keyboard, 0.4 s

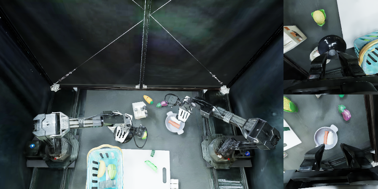R 270 1085 413, -18 98 8, 41 0 91, 54. L -61 1095 304, 0 100 0, -30 0 -95, 26. Camera 1210, 4 89 45, 100 -4 0

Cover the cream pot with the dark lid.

L> a56 r8 w44 e1 x16
